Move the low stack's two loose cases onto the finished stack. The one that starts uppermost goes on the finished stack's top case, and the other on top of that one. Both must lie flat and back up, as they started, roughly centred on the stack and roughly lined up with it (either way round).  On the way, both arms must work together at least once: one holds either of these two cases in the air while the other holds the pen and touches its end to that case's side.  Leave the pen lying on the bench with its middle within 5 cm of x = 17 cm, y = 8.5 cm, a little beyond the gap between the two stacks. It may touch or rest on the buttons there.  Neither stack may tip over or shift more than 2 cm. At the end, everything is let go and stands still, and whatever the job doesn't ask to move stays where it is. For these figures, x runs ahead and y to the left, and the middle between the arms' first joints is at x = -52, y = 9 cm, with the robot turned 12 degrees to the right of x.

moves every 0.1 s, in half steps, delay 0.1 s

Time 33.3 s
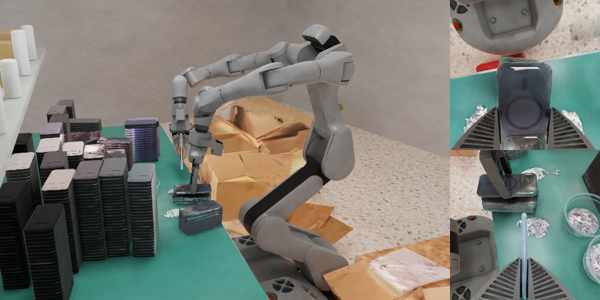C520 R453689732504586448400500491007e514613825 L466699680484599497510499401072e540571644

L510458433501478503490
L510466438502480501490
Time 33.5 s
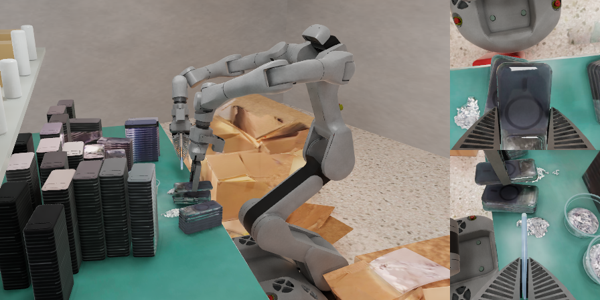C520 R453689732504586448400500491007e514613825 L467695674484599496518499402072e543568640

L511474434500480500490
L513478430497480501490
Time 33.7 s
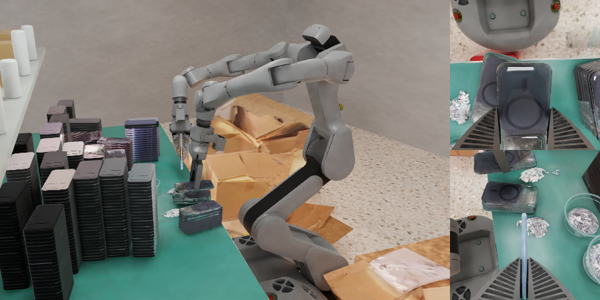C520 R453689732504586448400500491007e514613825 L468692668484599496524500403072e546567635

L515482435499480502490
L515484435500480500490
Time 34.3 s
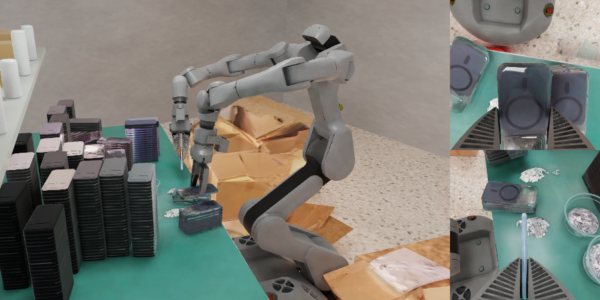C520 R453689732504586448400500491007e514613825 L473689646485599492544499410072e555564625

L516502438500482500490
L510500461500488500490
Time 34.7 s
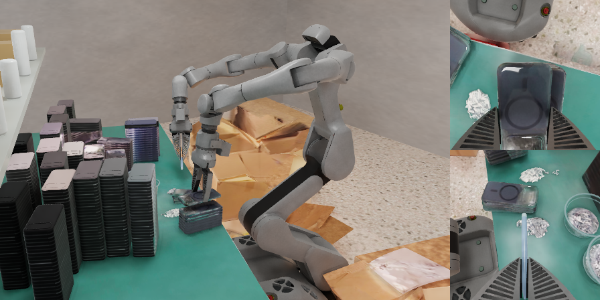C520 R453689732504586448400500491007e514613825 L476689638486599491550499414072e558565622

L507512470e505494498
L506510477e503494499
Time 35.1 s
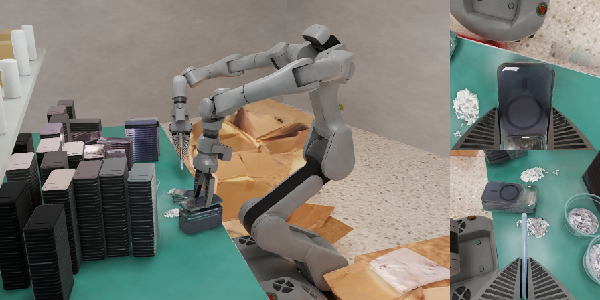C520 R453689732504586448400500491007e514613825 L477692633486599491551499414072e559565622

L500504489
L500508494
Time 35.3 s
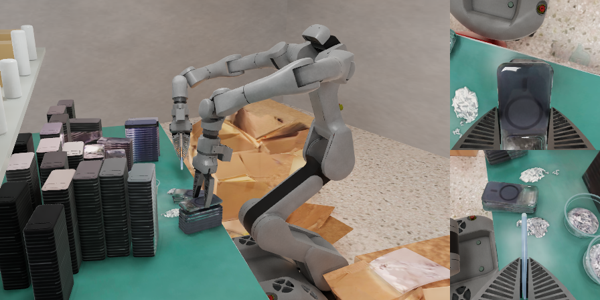C520 R453689732504586448400500491007e514613825 L477692632486599491551499414072e559565621

L502512494
L502512494
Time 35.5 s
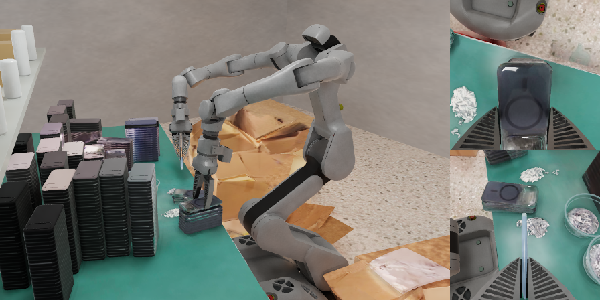C520 R453689732504586448400500491007e514613825 L477693631486599491551499414072e559565621

L502510494
L501506496
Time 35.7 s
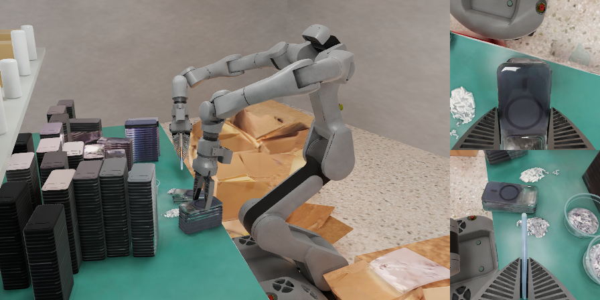C520 R453689732504586448400500491007e514613825 L477694631486599491551499414072e559566621

hold
hold
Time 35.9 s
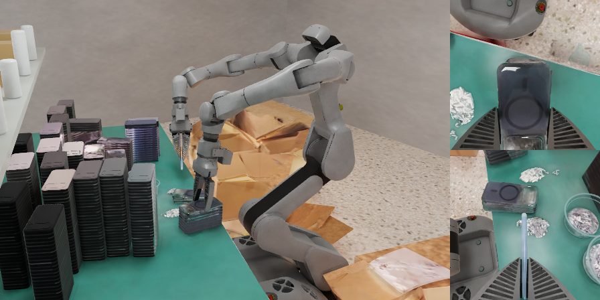C520 R453689732504586448400500491007e514613825 L477694631486599491551499414072e559566621

hold
R501500485497512501493 L501500498500500500525
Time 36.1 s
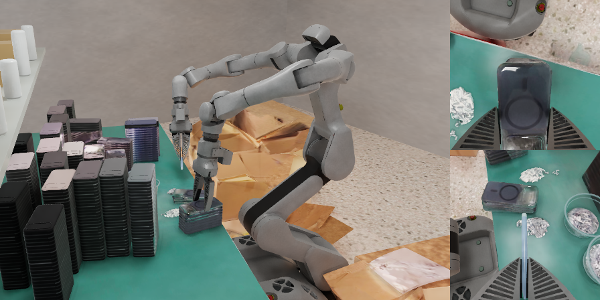C520 R453689732504586448400500491007e514613825 L477694631486599491551499414072e559566621

R503498469496524501493 L500498500500500500525
R510504455492530499493 L500486500500500500518
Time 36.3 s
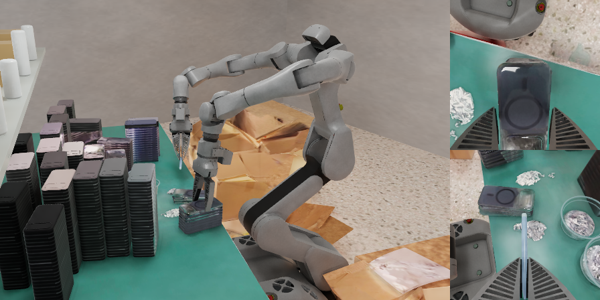C520 R452688729500585447400498497007e514613826 L477694631486599491551499414086e559566621

R515508442489530500493 L500472500
R522514435487528500493 L508454496
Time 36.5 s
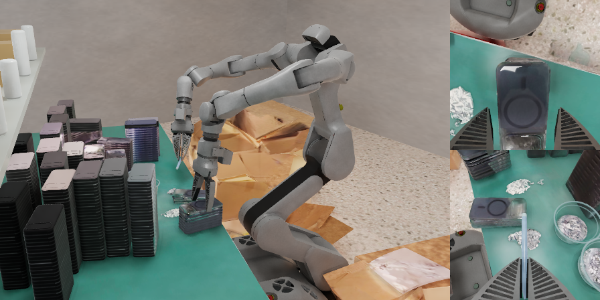C520 R452687723493582444400497509007e515615826 L477693630486599490551499414095e559565621

R524514434487526500493 L513444494
R522516440487524500493 L523440483
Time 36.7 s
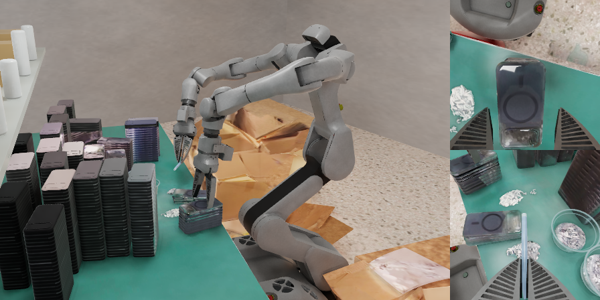C520 R453686715484578440402497521007e517619825 L479688629486599490551499414096e562562620

R523516444487522500493e528560482 L535442474
R520516458489518500493e528554482 L535452474
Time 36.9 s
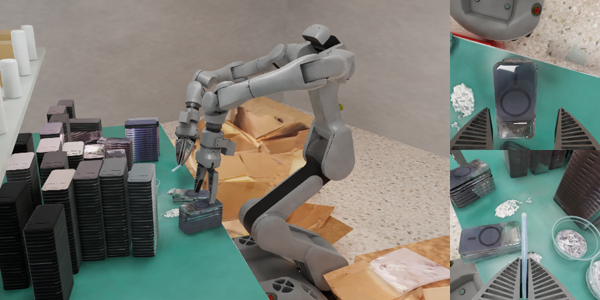C520 R453686710479576438404497528007e519623824 L481684627486599490551499414096e565560618

R527522455490516498493 L540460472
R519516447489520502493 L548460469
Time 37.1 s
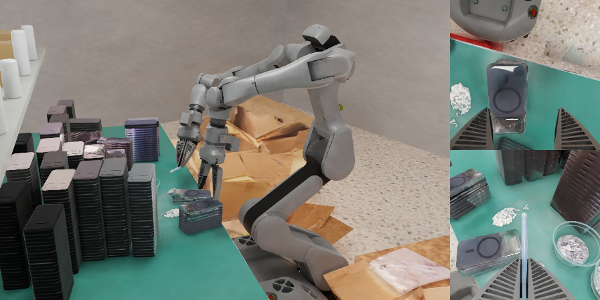C520 R454687706475573436406497534007e521628822 L485679625486599490551499414096e570558616

R517512453489516502493 L540466472
R522514446489518500493 L532472476
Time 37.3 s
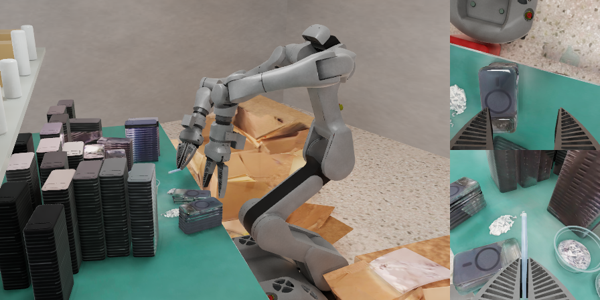C520 R455687701469570436409497541007e524633819 L489676621486599491551499414096e575557613

R513510435488526504493 L534476476
R521512425488528504493 L523484485e525480496
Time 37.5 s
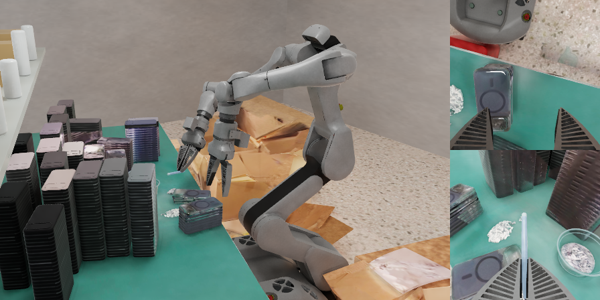C520 R455688696462567436412496548007e527638816 L492674619486599491551499414096e579556612

R522512423489526500493 L507492494e507480505
R519510420490526498493 L490486503
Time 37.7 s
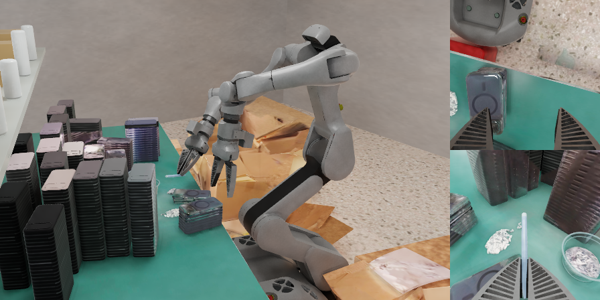C520 R455689689454564438418496557007e531645809 L495673617487599491551499414096e581555612

R518514421494528498493e551556391 L493492502
R516516421497528497493e552546376 L499498504
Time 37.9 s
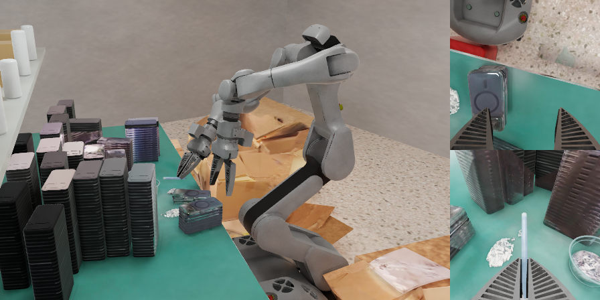C520 R456689682447562442424497565007e535650799 L495672617486599490551499414096e581554612

R519520420499526496493 L499498504
R516522421501526492493 Le498486506
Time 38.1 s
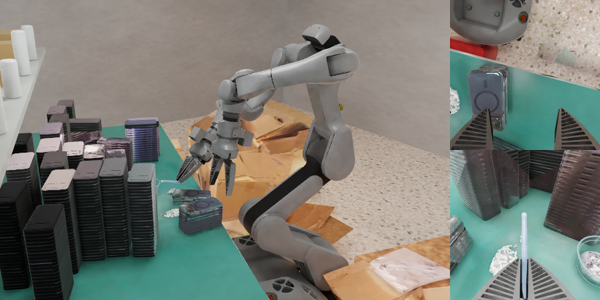C520 R456691675442562447432498573007e540654787 L495672617486599490551499414096e581554612

R509518422502528490493 Le497484508
R501514422504516489493e534480367 L494492500
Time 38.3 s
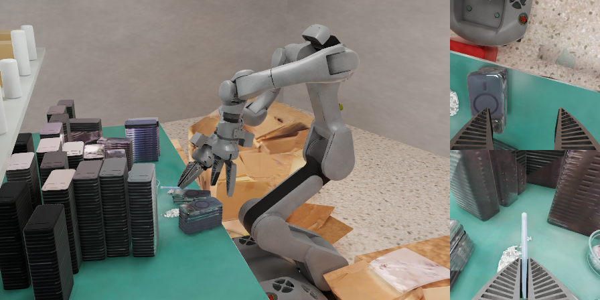C520 R457694668439564454439499579007e543655775 L495673618487599491551499414096e581553612

R504518420507504488493e516466380
R507528424507500486493
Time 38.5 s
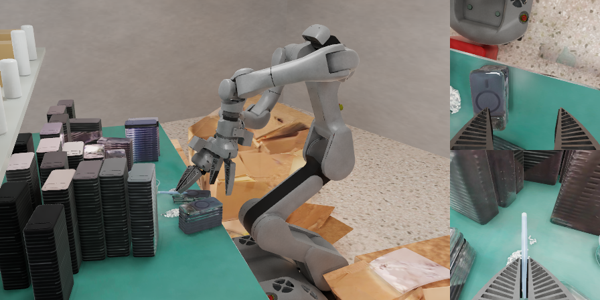C520 R457696661439567459443499582007e546653763 L494672618486599491551499414096e581552613

R499528432507498488493
R494514457505500493493
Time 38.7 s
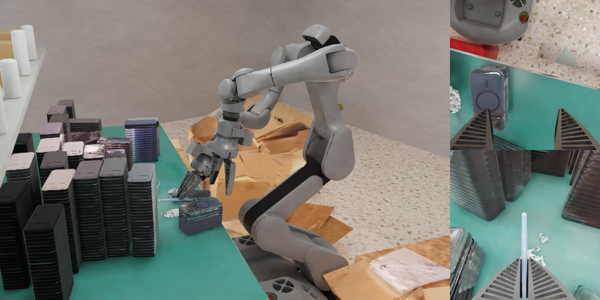C520 R457700654443572461443499582007e545649754 L495672618486599490551499414096e581552613

R493514468504500495493e494470457
R492524469505500493493 Le495486507
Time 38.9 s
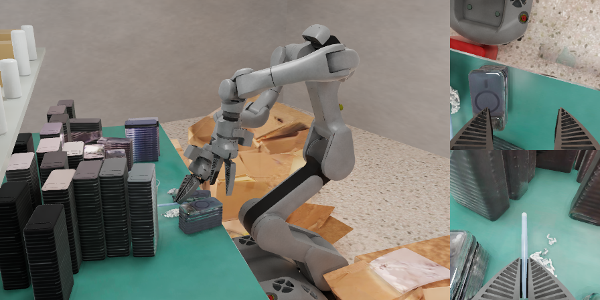C520 R457701650444574462443499582007e543645749 L495672617486599490551499414096e581552613

R496526471503500492493 Le495486507
R493514478 L494492500
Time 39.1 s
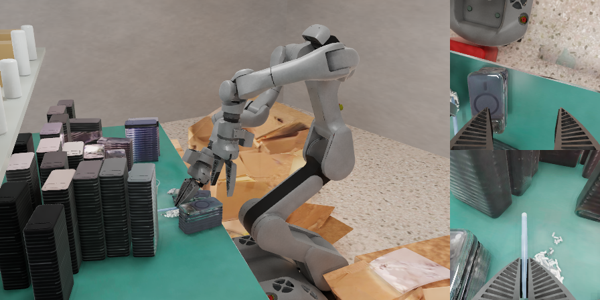C520 R456705648446576463443499582007e543642745 L495673618487599491551499414096e580551613

R493514485501500496493
R496516488 L503504499
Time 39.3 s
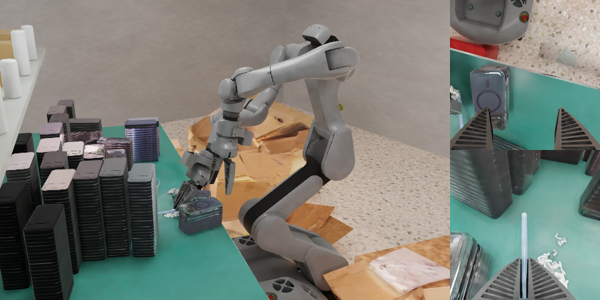C520 R456706646447577464443500582007e542640743 L494672618486599491551499414096e580551614

R495512490503500499493 L503504499
R498510493503500499493
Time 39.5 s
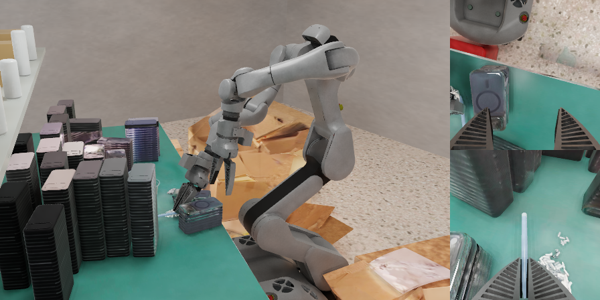C520 R455708645448578464443500582007e541639742 L495672618486599491551499414096e580551614

R498508493
R498508493501498498493
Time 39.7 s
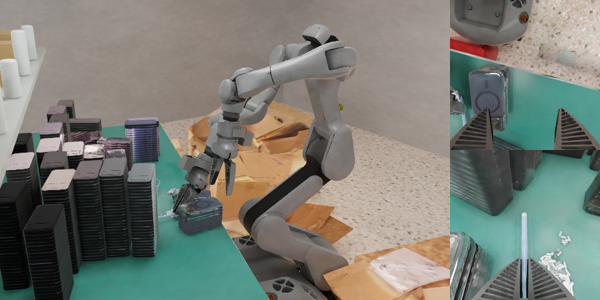C520 R455709645449578465443499582007e540638741 L495672618486599491551499414096e580551614

R498508495
R498508495501500498493
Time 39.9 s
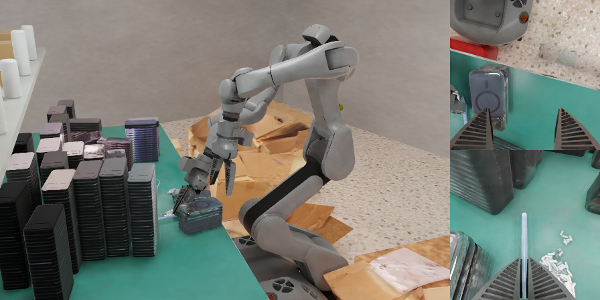C520 R455710644449579465443500582007e540637740 L495672618486599491551499414096e580551614

R499506496 Le498490506
R499502496 Le498490506
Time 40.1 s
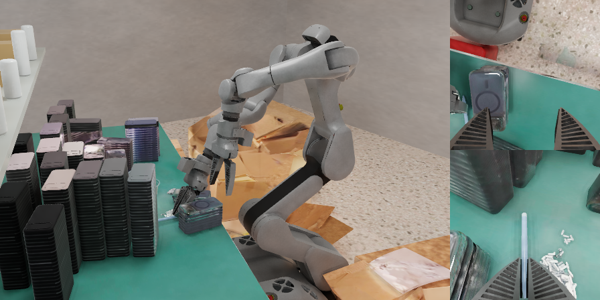C520 R455711644450579466443500582007e540636740 L495673618486599491551499414096e580550614

L496494499
hold
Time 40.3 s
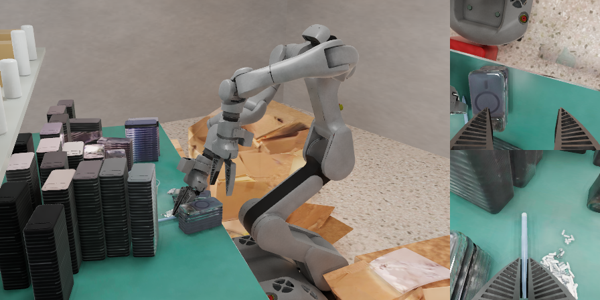C520 R455711644450579466443500582007e539636739 L495672618486599491551499414096e579550614

hold
hold
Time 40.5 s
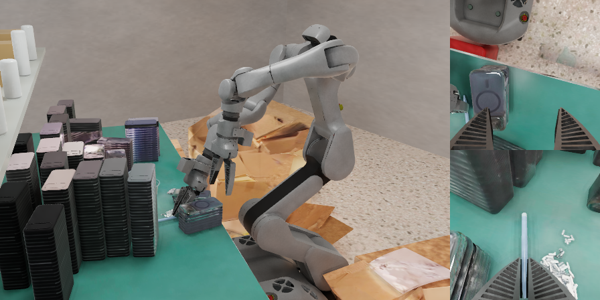C520 R455711644450579466443500582007e539636739 L494672618486599491551499414096e580549614

hold
hold
